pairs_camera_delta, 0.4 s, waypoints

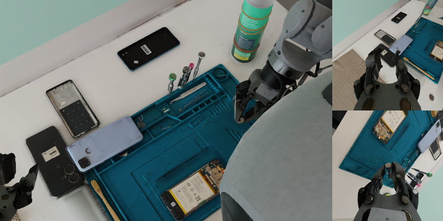R 161 13 846, -43 66 62, -90 -40 -20, 17. L -267 107 740, 24 -56 79, 96 23 -13, 34. Camera 858, 0 -48 -88

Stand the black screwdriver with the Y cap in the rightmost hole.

R: position x=-9 y=-56 z=+4 rotation rx=-15.4 ry=-0.7 rz=+24.7 grip=-17 | L: position x=+0 y=+0 z=+0 grip=+1
